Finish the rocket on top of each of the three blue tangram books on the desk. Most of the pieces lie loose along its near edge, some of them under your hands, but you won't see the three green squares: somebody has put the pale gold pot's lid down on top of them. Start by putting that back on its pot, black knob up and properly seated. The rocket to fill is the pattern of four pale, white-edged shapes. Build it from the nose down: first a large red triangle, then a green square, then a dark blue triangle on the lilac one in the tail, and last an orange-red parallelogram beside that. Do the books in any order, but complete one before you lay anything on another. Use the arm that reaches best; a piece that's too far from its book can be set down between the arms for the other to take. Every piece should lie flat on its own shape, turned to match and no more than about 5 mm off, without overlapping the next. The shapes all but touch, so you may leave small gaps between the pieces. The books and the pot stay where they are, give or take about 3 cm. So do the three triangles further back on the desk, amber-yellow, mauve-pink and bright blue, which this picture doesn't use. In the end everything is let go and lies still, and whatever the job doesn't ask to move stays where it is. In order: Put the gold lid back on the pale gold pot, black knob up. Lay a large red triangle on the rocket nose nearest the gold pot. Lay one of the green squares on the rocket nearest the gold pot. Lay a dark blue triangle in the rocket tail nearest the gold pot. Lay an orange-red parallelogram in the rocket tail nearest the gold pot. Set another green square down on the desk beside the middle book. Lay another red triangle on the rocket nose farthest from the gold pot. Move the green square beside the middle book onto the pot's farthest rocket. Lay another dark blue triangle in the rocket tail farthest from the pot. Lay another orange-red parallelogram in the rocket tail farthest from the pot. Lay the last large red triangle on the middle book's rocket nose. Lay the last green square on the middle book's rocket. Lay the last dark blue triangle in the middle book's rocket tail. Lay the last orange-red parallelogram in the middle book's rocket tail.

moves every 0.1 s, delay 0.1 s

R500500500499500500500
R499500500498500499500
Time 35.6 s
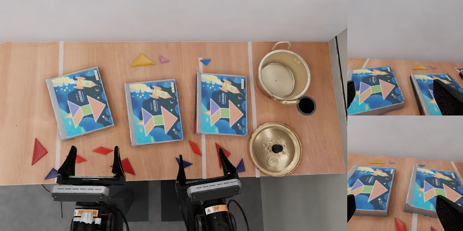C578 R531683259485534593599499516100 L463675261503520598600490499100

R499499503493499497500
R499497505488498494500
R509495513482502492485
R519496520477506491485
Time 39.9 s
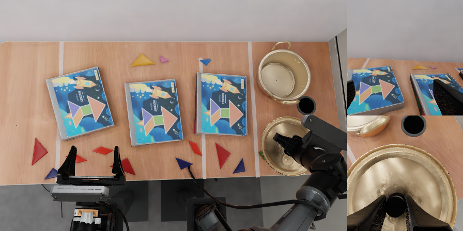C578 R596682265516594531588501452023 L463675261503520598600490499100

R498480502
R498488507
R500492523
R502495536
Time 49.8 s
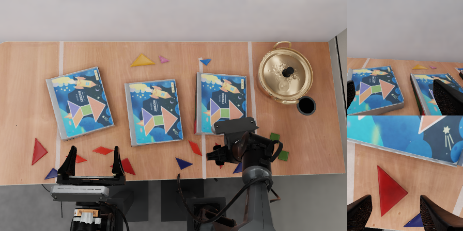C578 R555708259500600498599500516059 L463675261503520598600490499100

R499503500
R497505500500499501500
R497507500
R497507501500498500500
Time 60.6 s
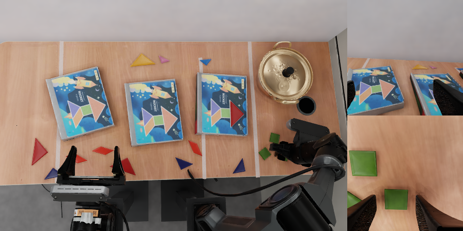C578 R601712258498600498597501475048 L463675261503520598600490499100

R500504500
R500504500
R500502500
hold
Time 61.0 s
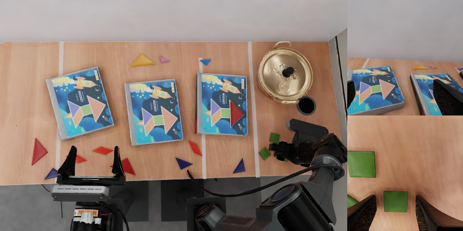C578 R602713258498600498597501475048 L463675261503520598600490499100

hold
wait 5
R499502500500501500473
R499501500500500500473
R498501499500500501486
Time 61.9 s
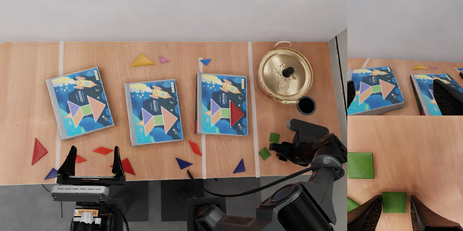C578 R602713258499600499597500474028 L463675261503520598600490499100

R498501499499500501493
R498501499499500501493
R498501499499500501493
R497496499
R497490500
R489475506500508500490
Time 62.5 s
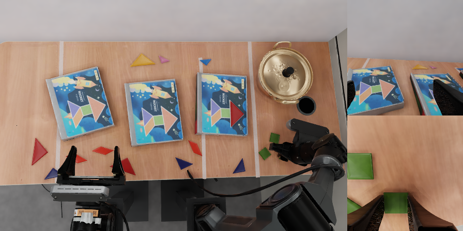C578 R602713258499600499596501474028 L463675261503520598600490499100

R480461513500515500490
R464460528500530499490
R452467539500540498490
R442479545500549498504
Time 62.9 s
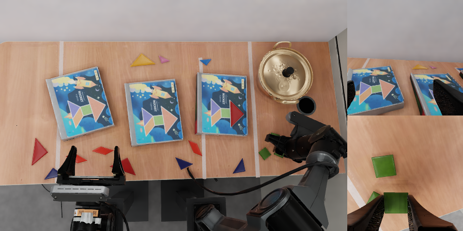C578 R591705265497600497586501449028 L463675261503520598600490499100

R438486547500553498500
R436490546500555498490
R435492546501556498490
R441492544501552497490
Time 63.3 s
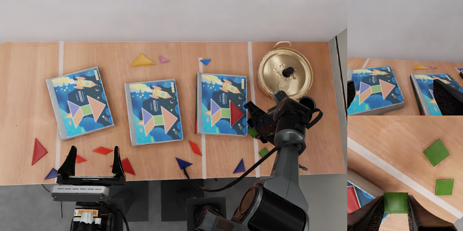C578 R572703278498600495551497414028 L463675261503520598600490499100

R447493541501548498490
R464499528501534499490
R479504518501521499504
R492506509501510499490
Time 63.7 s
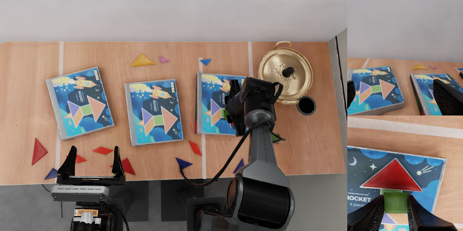C578 R555704289499600494502495400028 L463675261503520598600490499100

R497504508502504499493
R500500508503501499493
R500498506502500499493
R500497505
